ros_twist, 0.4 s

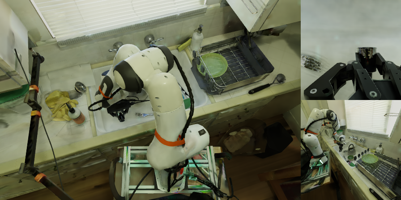R 289 297 -93, -38 -12 -92, -28 96 -1, 32. Camera -174 107 1075, 45 0 -89, 0 -100 0

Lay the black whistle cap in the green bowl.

twist: {linear: {x: -0.001, y: 0.000, z: 0.000}, angular: {x: 0.01, y: 0.00, z: -0.01}}
gripper: {position: 0.000}
